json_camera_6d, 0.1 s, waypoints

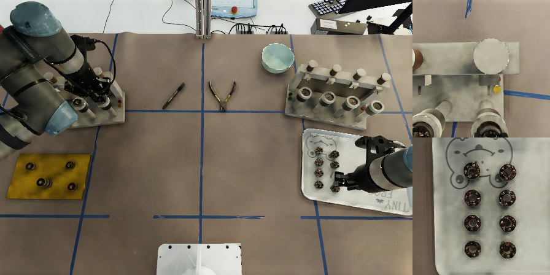R 417 146 686, 0 36 93, 98 18 -7, 39. L -353 -131 744, -1 36 93, 99 -10 5, 25. Camera 802, 0 -35 -93
{"right": {"position": [0.417, 0.146, 0.686], "rotation": [0.190, -0.918, 0.349, 0.982, 0.177, -0.070], "gripper": 0.039}, "left": {"position": [-0.353, -0.131, 0.744], "rotation": [-0.112, -0.928, 0.356, 0.994, -0.102, 0.047], "gripper": 0.025}}

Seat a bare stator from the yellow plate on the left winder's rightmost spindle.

{"right": {"position": [0.417, 0.146, 0.686], "rotation": [0.193, -0.917, 0.348, 0.981, 0.180, -0.070], "gripper": 0.039}, "left": {"position": [-0.354, -0.129, 0.748], "rotation": [-0.112, -0.928, 0.356, 0.994, -0.102, 0.047], "gripper": 0.000}}
